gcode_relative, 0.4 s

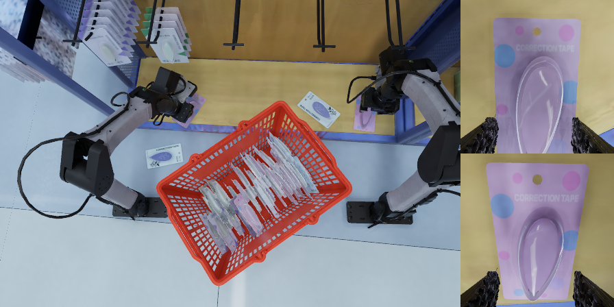R 333 -376 80, -2 0 -100, -16 -99 0, 54. L 345 254 67, 25 -16 -95, -53 -85 0, 55. Camera -6 2 978, 20 9 -97, 2 -100 -9

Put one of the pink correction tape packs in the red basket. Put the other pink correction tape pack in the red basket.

T1 G91 G1 X-0.2 Y-0.3 Z-12.0 A0.0 B0.0 C0.0 S53.5
T2 G91 G1 X3.6 Y-1.2 Z-11.8 A0.1 B0.0 C0.1 S54.0
